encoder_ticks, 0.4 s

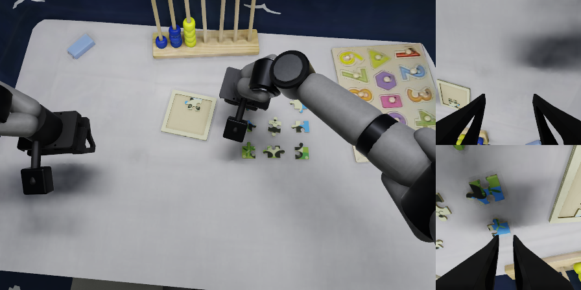R joints -48 14 -58 -68 -61 -28 -62, 531 -16 38, 23 0 -97, 26 96 6, 18. L joints -36 70 -34 -97 -63 -75 -33, 381 311 124, -1 -17 -98, 0 98 -17, 60. Camera 163 34 777, 33 1 -94, 1 -100 -1
1501,2207,1390,1280,1355,1734,1346,18,1634,2846,1661,944,1335,1190,1676,60

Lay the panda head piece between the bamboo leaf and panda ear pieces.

1600,2076,1493,1298,1518,2150,1206,18,1634,2846,1661,944,1335,1190,1676,60
